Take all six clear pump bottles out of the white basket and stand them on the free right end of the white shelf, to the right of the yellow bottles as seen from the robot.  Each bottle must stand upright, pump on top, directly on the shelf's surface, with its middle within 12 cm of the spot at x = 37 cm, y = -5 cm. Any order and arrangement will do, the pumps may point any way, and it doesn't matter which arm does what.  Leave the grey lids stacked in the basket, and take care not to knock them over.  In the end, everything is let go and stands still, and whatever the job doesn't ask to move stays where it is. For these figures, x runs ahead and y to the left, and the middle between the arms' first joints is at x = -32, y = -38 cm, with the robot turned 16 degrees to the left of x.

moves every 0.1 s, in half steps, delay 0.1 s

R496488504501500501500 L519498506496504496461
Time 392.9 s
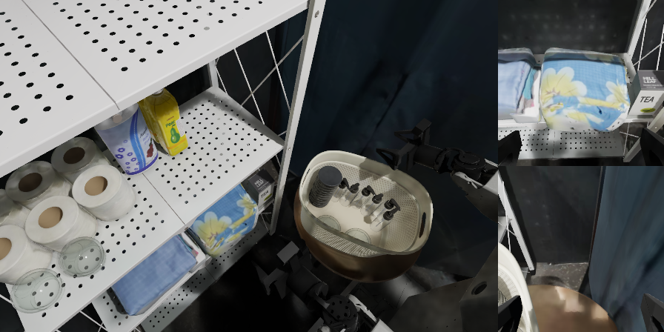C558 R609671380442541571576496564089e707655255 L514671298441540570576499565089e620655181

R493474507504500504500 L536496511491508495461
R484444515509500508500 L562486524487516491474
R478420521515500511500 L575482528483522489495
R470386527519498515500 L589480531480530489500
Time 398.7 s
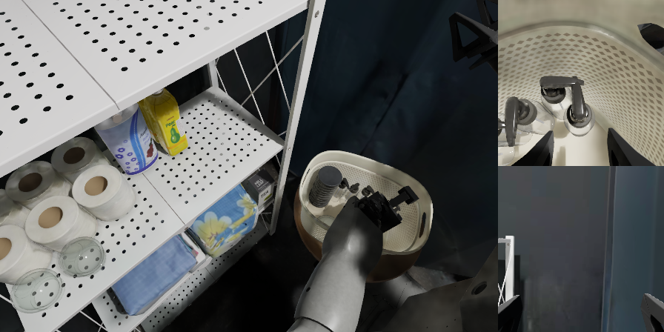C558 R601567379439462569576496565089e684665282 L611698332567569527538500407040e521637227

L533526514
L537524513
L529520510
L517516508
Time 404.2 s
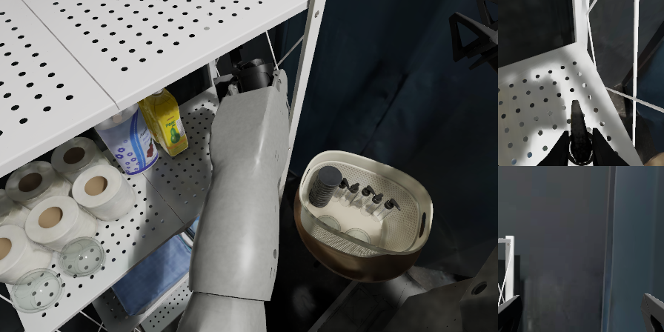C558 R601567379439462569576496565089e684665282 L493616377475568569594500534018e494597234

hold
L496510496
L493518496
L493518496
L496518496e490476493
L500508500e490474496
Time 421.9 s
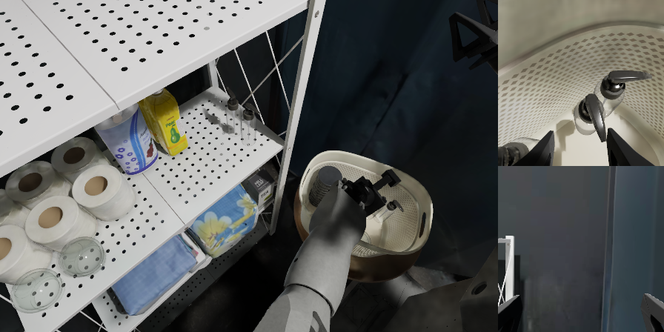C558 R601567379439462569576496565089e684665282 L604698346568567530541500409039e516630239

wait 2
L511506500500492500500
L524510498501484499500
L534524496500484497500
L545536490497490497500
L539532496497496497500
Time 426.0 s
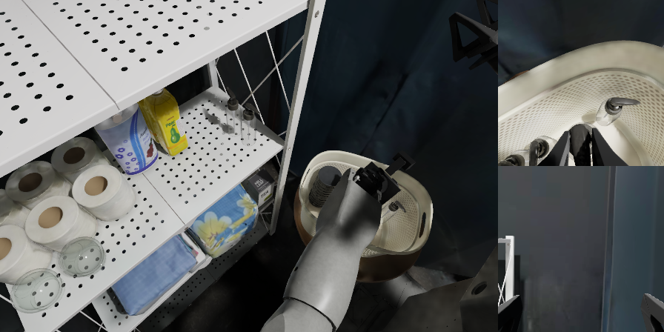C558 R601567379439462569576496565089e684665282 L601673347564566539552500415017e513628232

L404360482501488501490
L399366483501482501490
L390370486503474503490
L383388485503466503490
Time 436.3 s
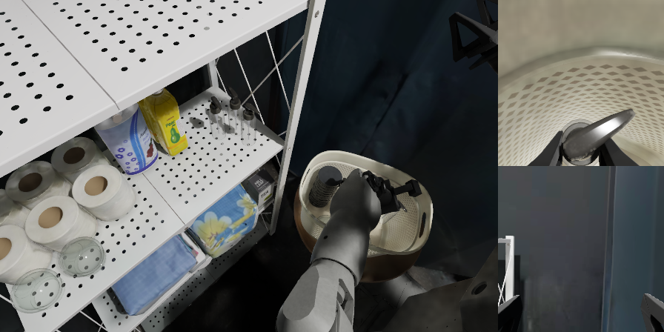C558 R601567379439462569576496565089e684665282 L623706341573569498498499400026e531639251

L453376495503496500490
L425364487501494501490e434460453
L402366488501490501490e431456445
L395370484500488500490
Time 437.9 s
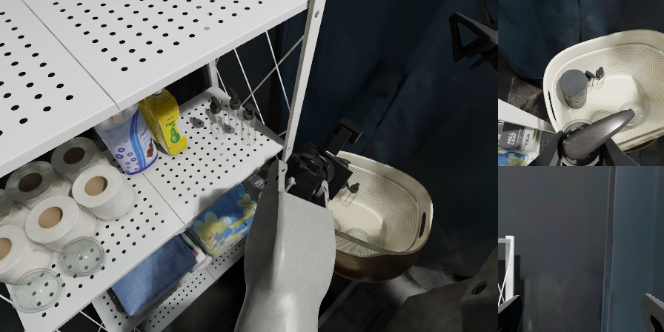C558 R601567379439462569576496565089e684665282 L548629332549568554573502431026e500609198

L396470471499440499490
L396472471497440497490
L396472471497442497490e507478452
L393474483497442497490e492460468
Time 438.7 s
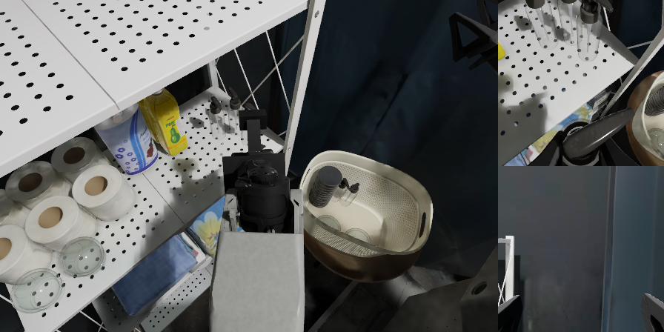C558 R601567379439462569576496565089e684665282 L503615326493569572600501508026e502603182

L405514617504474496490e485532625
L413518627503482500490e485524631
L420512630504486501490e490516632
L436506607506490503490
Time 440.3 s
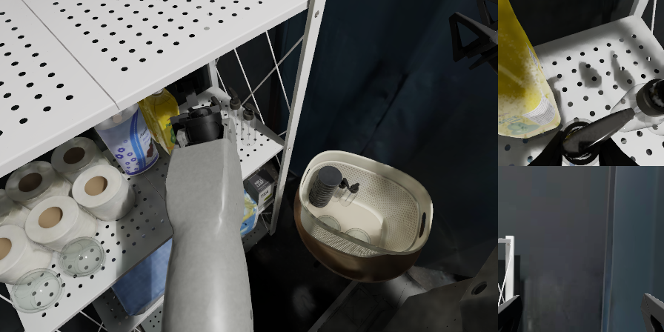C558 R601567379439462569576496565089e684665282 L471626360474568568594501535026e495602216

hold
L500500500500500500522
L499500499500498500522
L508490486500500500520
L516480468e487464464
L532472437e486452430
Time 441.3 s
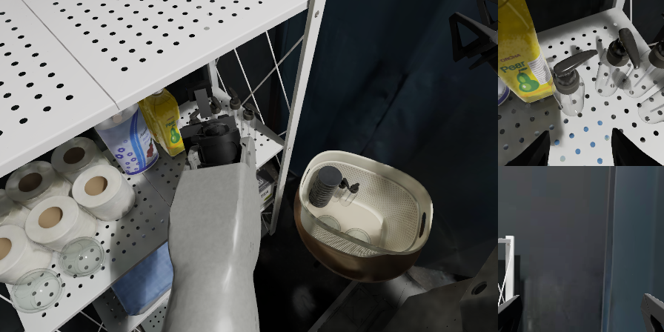C558 R601567379439462569576496565089e684665282 L482618344477567571595501530046e493593198

L644552415493536499500
L643558455494538500500
L642560487494540500500
L642564514494542500500
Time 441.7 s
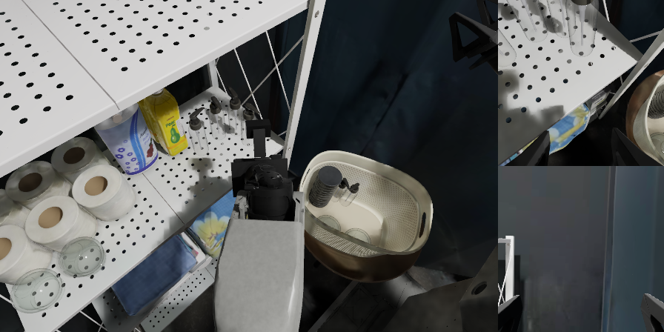C558 R601567379439462569576496565089e684665282 L509628330495570571600501505046e495590185

L640568529494542500500
L636570536496540499500
L636570536496540499500
L636570536494542500500
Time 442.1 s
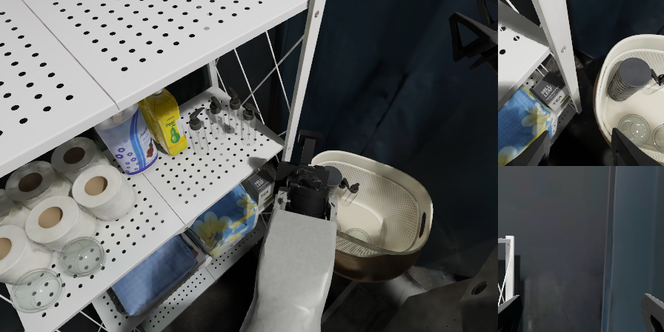C558 R601567379439462569576496565089e684665282 L536642335515573567597501477046e496598195

L633570536494542500500
L633566542496540502500
L633568542497538503500e511534609
L629586543499534501500e520538611
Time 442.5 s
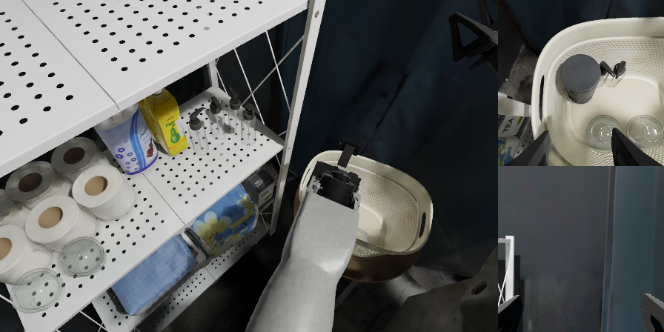C558 R601567379439462569576496565089e684665282 L561657340532576556587500451046e498607212

L622598548499530501500
L595600547499518501500
L582598544500512500500
L562582536500506500500
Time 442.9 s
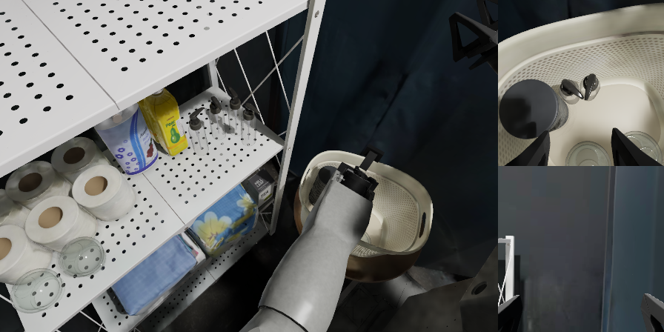C558 R601567379439462569576496565089e684665282 L581676348539578550578501437046e503615230

L545570525
L525550520
L516540518e529534510
L513530512e524530503
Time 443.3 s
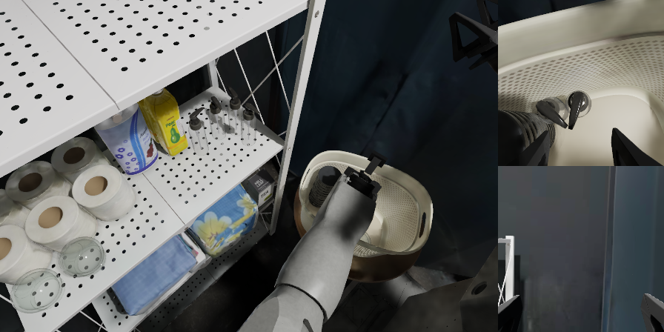C558 R601567379439462569576496565089e684665282 L589689353540578548576501435046e509622238

L514530505499498499500
L514526499
L511518502
L506512505
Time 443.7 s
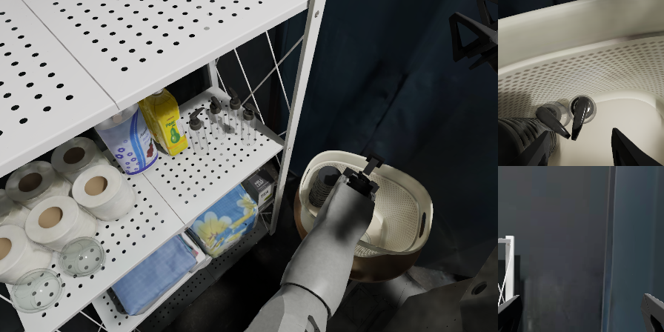C558 R601567379439462569576496565089e684665282 L590693355540578548577501436046e512626238

L506510503
L504508501
L506508500
L503506500e508512494
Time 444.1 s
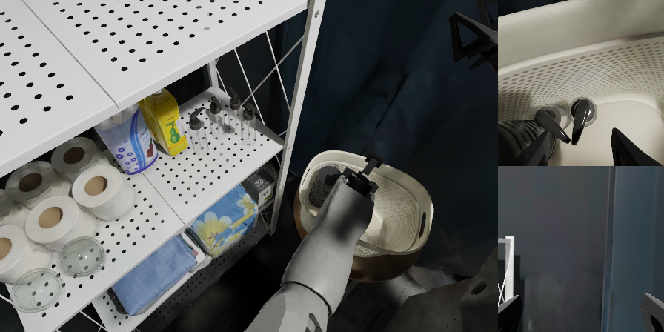C558 R601567379439462569576496565089e684665282 L590695355540578549577501436046e513627239

L503502500e508510494
L506504497
L504502498
hold
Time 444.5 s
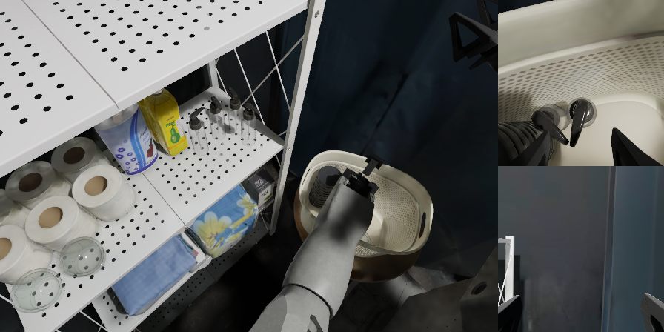C558 R601567379439462569576496565089e684665282 L590695355540578549577501436046e514628238

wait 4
L509514505500498500480
L516528512500498500480
L522532515500500500489
L522528515
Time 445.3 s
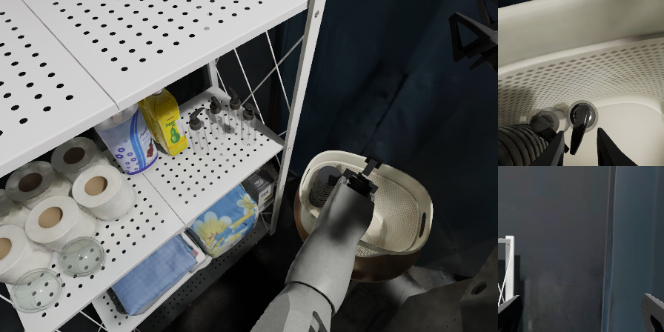C558 R601567379439462569576496565089e684665282 L592698357539578549578500437025e516629240

L516518515
L510516512
L506510511
L503508511e513514501
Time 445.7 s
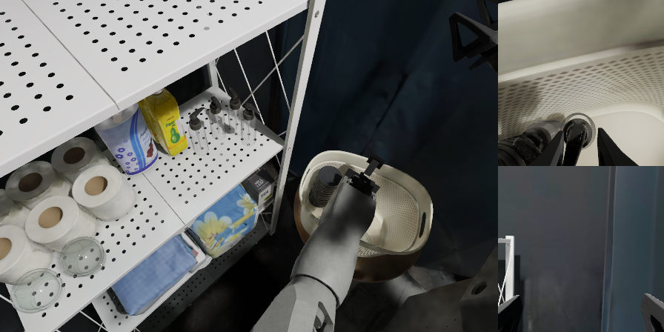C558 R601567379439462569576496565089e684665282 L595702359539578549577500436026e519632243

L503506508e513512498
L506508503
L503506503
L500504503
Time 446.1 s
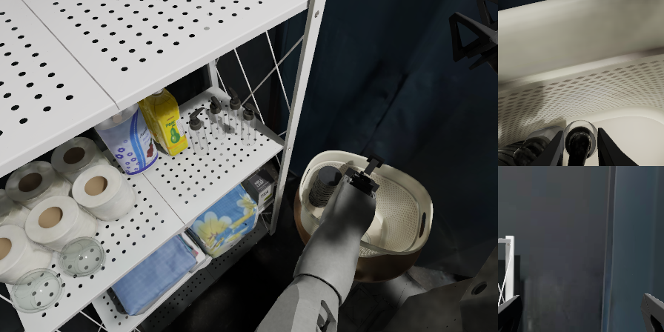C558 R601567379439462569576496565089e684665282 L595703361539578549577501437026e521633243

hold
hold
hold
hold
L500502497501500499474
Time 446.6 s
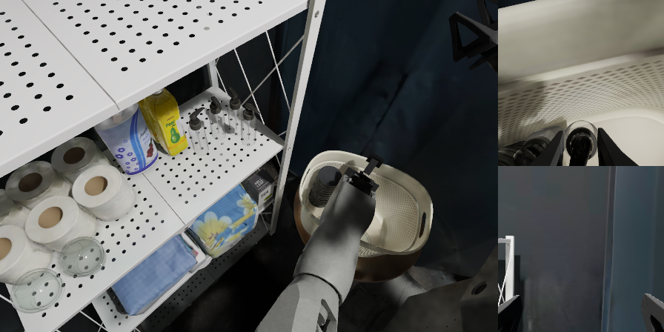C558 R601567379439462569576496565089e684665282 L595703361539578549577501437026e521633243

L498502493501500499474
L497502494500498500484
L496502496500498500485
L496502496500500500485
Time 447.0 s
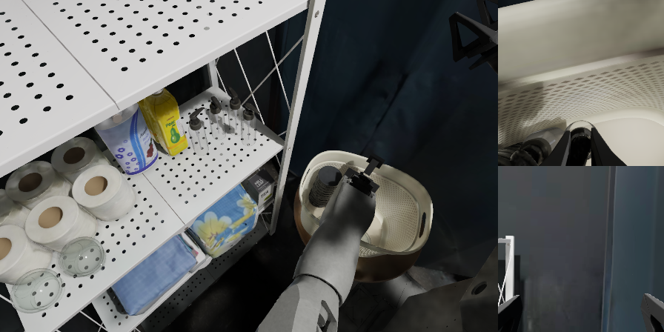C558 R601567379439462569576496565089e684665282 L595703361540577550577501437016e521633243

L496502496500500500485
L494502497
L496502499
L496502499
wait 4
L500488500
L500474500
L501452496
L511430497
L517394497
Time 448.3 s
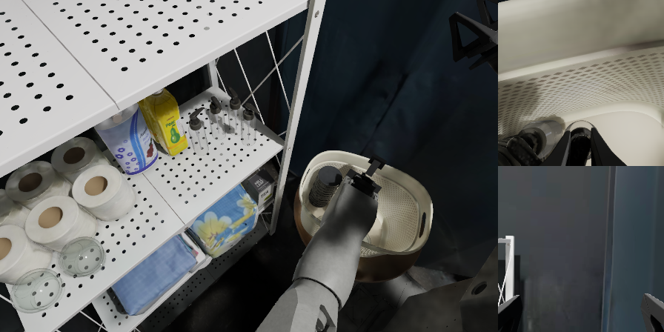C558 R601567379439462569576496565089e684665282 L596700358540578548577500437015e520633241

L521372495
L517348491503496500490
L508338491501492501490
L480342487503484500490e465460497
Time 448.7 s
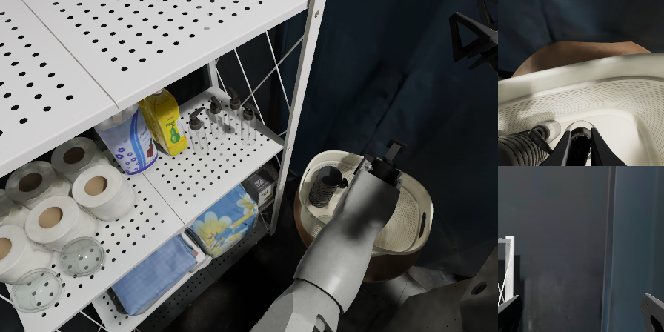C558 R601567379439462569576496565089e684665282 L599679356538578549579500438015e517630241

L457354485503478500490e435418503
L414372481501474501490
L383370485503468503490e425406463
L365388481504464504490e435418440
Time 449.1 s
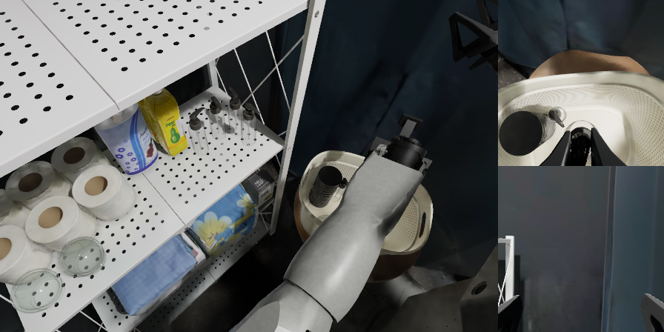C558 R601567379439462569576496565089e684665282 L590649352531578554588499452015e507618238

L366410474502466504490
L370428467500468500490
L368434465500468500490e460432419
L360432466500466503490e460418419
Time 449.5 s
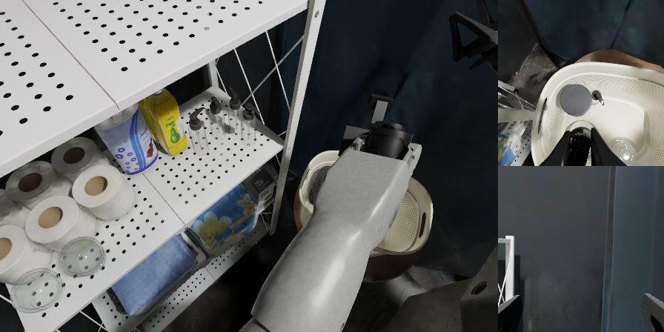C558 R601567379439462569576496565089e684665282 L565632347517578560596499474015e497605225

L356422470503464503490
L355416474504464504490
L357424472503464503490
L358434480501464501490e482424443
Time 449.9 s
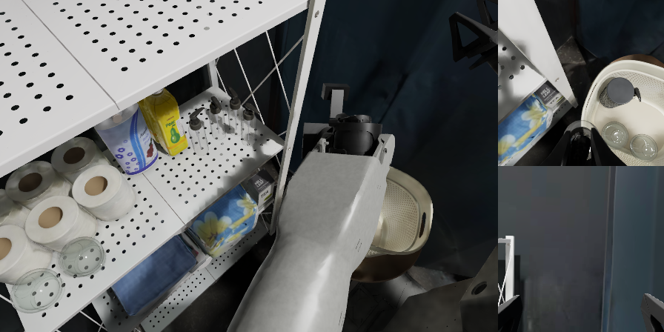C558 R601567379439462569576496565089e684665282 L538618341502578562600500497015e491592211

L355440491501464501490e484426458
L347454527501464501490e486444495
L351464555503464503490
L381492575504472504490
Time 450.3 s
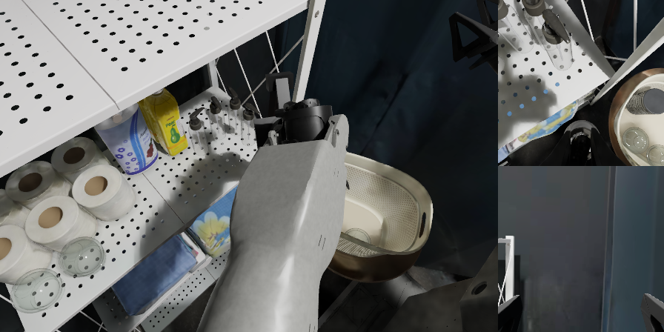C558 R601567379439462569576496565089e684665282 L511610341487579560598500520015e489582205

L427518585503482500490
L463530575501490499490e496490567
L474528563501494499490e495478555
L480510542
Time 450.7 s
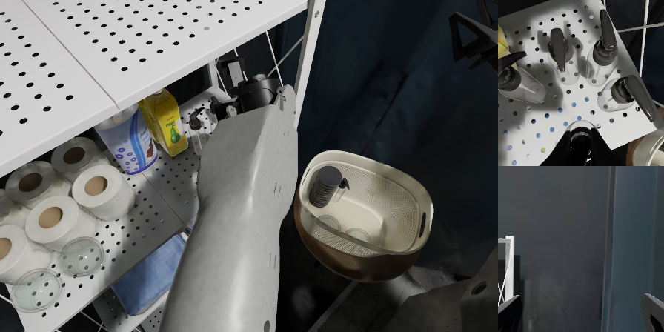C558 R601567379439462569576496565089e684665282 L495614353479578558594501533015e488583215

L481494532506496503490
L492510514
L502518507e496478507
L507514504e495470506
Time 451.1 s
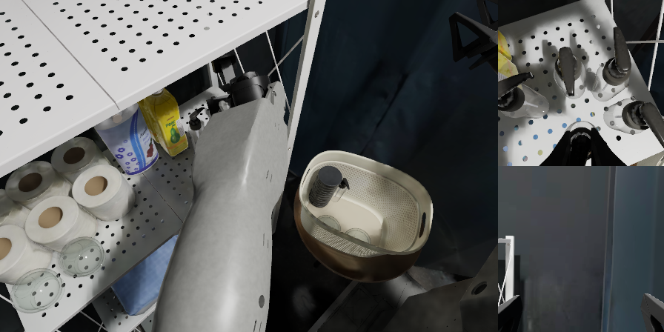C558 R601567379439462569576496565089e684665282 L492617358476577559593501536015e488580219

L506500505
L506500503
L506502503
L506502503
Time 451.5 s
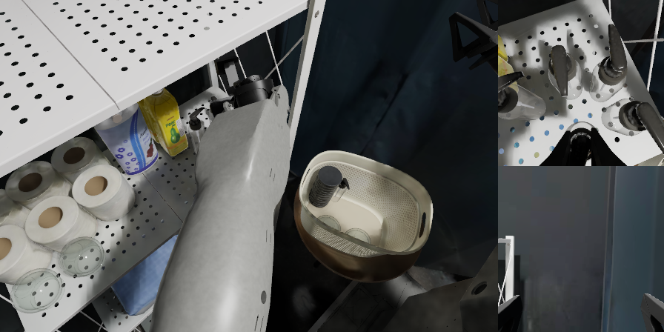C558 R601567379439462569576496565089e684665282 L493618359476577559594502535015e487577220

L506502503
L506502503
L504502501
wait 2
L500500500499500499523
L499500499499500499523
L505490483500500500520
L510474468e495470470
L519462441500500503500e494460445
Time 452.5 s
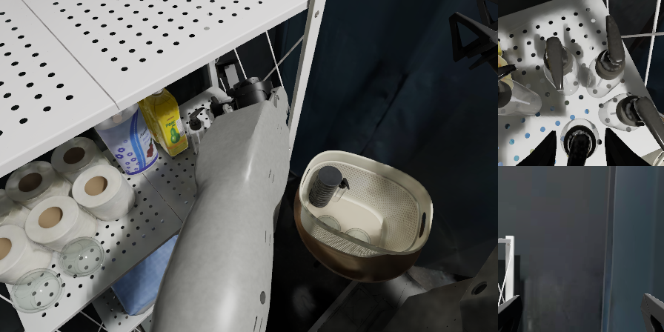C558 R601567379439462569576496565089e684665282 L495620357479578558594500534037e487576218

L518446427502502504500
L543456430504510504500
L565486435504518504500
L606536448503522503500
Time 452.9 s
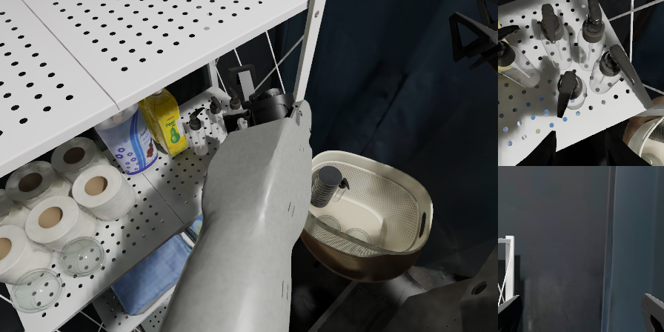C558 R601567379439462569576496565089e684665282 L502613345481578560595500530037e487572207

L631570458504520501500
L642590476504516501500
L641594486504514501500
L642592500507514501500
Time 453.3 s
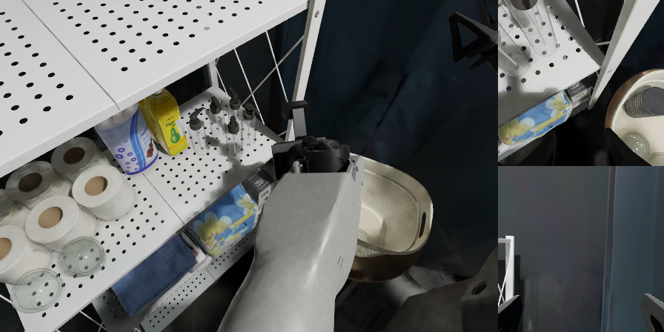C558 R601567379439462569576496565089e684665282 L527627337489576564598500517037e488578204

L640592504507514501500e522600550
L639596503507512501500e532616548
L647604503510512501500e544632549
L663626504508512500500e559650557
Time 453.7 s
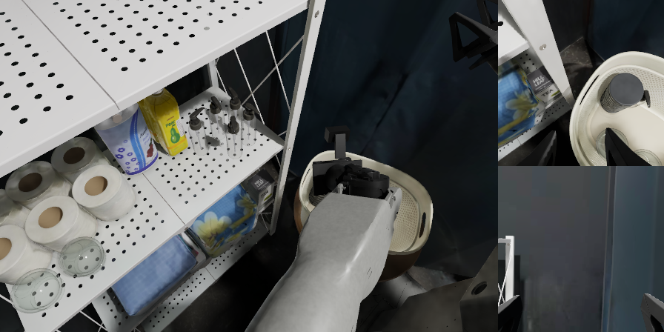C558 R601567379439462569576496565089e684665282 L548642337492573568599501510037e491591212

L681646507508514500500e577666561
L679662519510512498500e596676561
L671676533510510498500e613682558
L647678541507506498500e619674548
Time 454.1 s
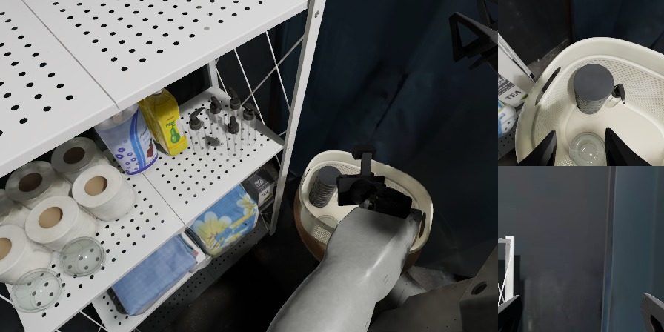C558 R601567379439462569576496565089e684665282 L567659339496571571600501504037e499609219

L629676549507504498500e623662541
L604660547e616640528
L578640545e606618521
L552610538e585590514
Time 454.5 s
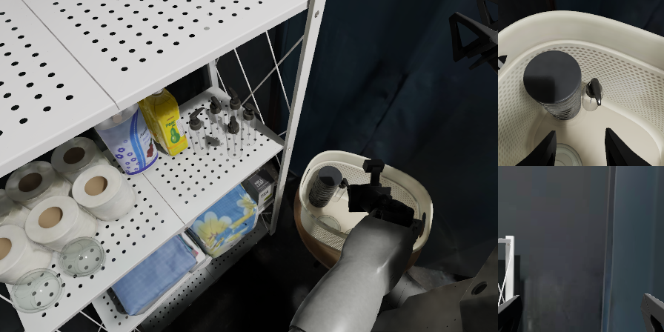C558 R601567379439462569576496565089e684665282 L581680344498569573600501502037e511627224

L532580527e564562507
L513544518500496500500
L496516516
L488504522
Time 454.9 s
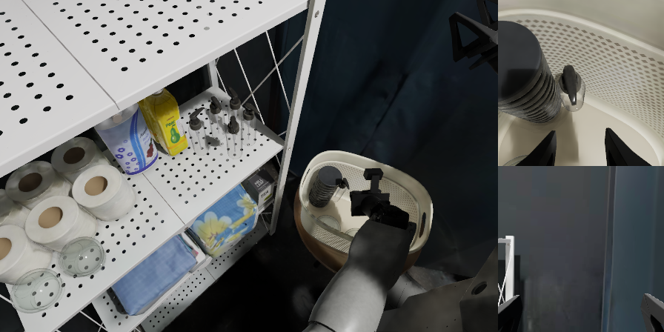C558 R601567379439462569576496565089e684665282 L588695348499570572600499502037e522639225

L491504516e515514498
L493502513e517516494
L496504507
L500506503
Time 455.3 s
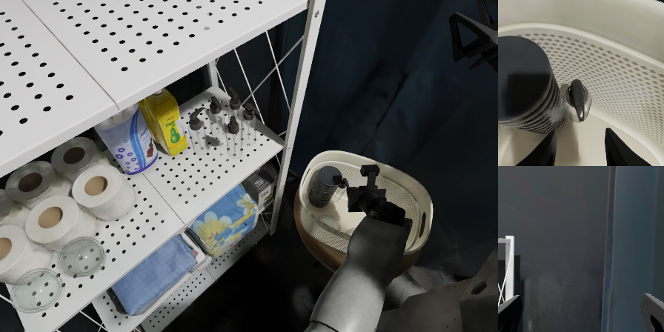C558 R601567379439462569576496565089e684665282 L586695351498568573600499503037e524640225

L497502506
L495498506
L493494507e508506497
L495494506e507506495
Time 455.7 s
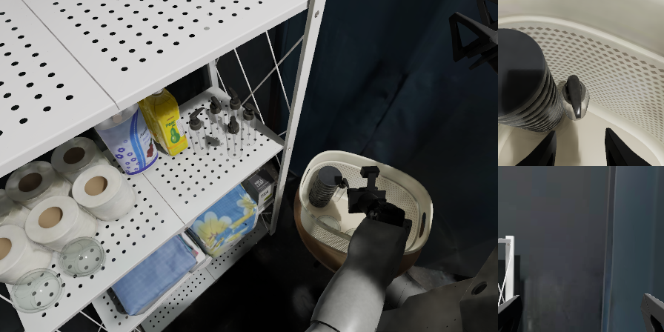C558 R601567379439462569576496565089e684665282 L587697351498568573600499503037e525641225

L497498503
L495496506
L495494506
L494496503
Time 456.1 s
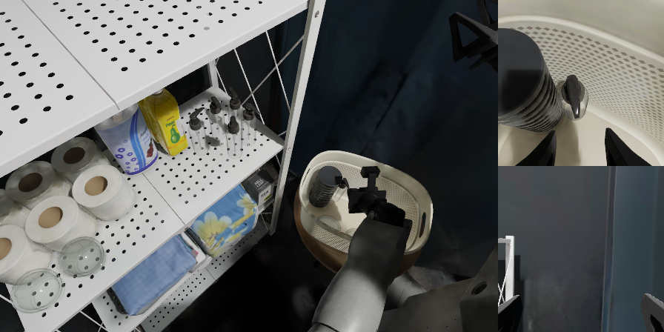C558 R601567379439462569576496565089e684665282 L587697351498568573600499503037e526642224

L496498502
hold
L496508513500498500485
L491516527500498500485
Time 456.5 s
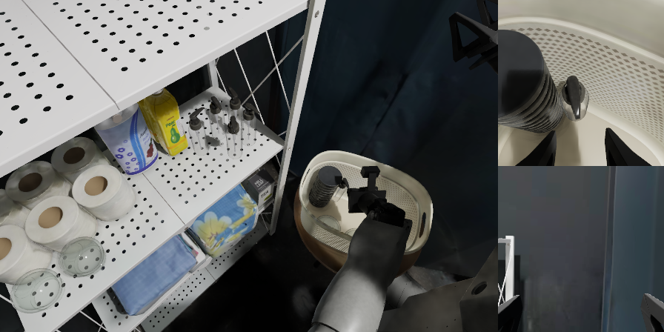C558 R601567379439462569576496565089e684665282 L587697351498568573600500503034e526642225

L491522533500498500492
L496518531
L498514526e519514509
L501512520e520514505
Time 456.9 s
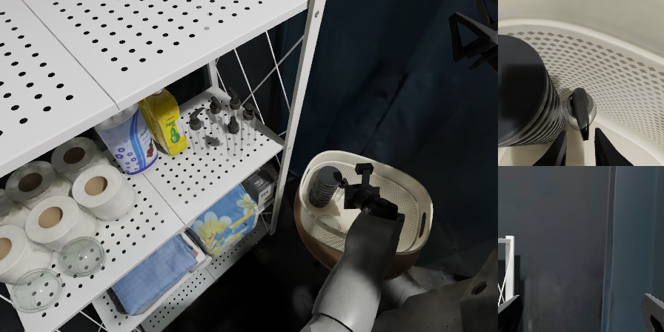C558 R601567379439462569576496565089e684665282 L585701356497569573600500504021e528643228

L503514511
L510518501
L507514501
L503510503
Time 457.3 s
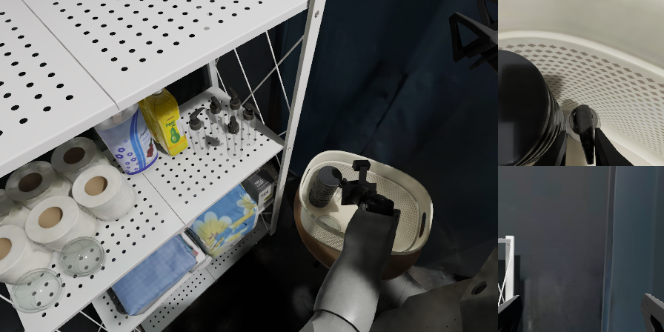C558 R601567379439462569576496565089e684665282 L584702360496568573600500505021e530644230

L503508503
L503504503
L503502503
hold
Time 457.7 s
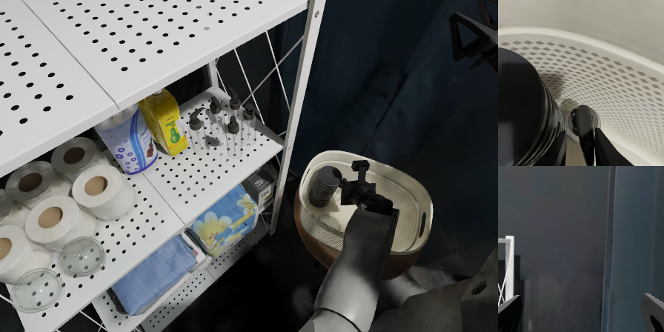C558 R601567379439462569576496565089e684665282 L584703360496568573600500505021e531645230

hold
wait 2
L503502497500500500478
L507502495500500500478
L505502494500500500490
